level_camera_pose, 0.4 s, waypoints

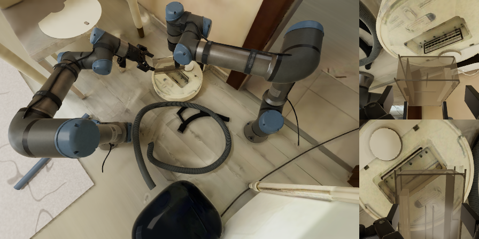R -30 770 630, 0 100 0, 13 0 -99, 78. L -156 758 613, 70 71 9, -13 0 99, 87. Camera 1038, -1 94 34, 100 1 0
R492693407500600500513500401078 L461690403570571509487500599087

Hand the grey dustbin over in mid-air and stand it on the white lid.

R492693407499600500513500401068 L468697404570571509486500599087
